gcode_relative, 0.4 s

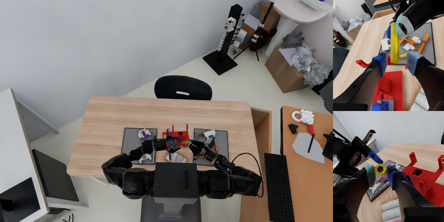R 249 -88 210, 56 83 5, 76 -48 -44, 13. L 249 -38 199, 21 -93 -30, -93 -10 -35, 28. Camera -111 17 1246, 47 2 -88, 2 -100 -2

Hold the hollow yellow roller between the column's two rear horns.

T1 G91 G1 X0.0 Y0.0 Z0.0 A0.0 B0.0 C0.0 S0.0
T2 G91 G1 X2.8 Y-9.9 Z-2.5 A0.0 B0.0 C0.0 S28.4
